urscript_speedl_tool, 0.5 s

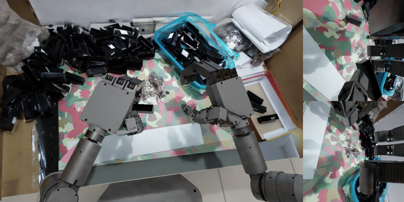R 167 477 213, -61 77 19, -17 11 -98, 51, tips -59 -61 140, -71 -120 138, -47 -138 137, -6 -90 65. L 20 532 189, 40 91 4, -5 -2 100, 16, tips -57 94 116, -59 120 117, -30 131 118, -11 105 33. Camera 655, 12 92 36, 99 -13 0

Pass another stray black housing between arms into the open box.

speedl(in_tool([-0.022, 0.043, 0.075, -0.13, 0.13, 0.08]), a=5) # right
rq_move(145) # right
set_thumb([0.000, 0.000, 0.000]) # right
set_index([0.000, 0.000, 0.000]) # right
set_middle([0.000, 0.000, 0.000]) # right
set_ring([0.000, 0.000, 0.000]) # right
speedl(in_tool([0.000, 0.000, 0.000, 0.00, 0.00, 0.00]), a=5) # left
rq_move(224) # left
set_thumb([0.000, 0.000, 0.000]) # left
set_index([0.000, 0.000, 0.000]) # left
set_middle([0.000, 0.000, 0.000]) # left
set_ring([0.000, 0.000, 0.000]) # left
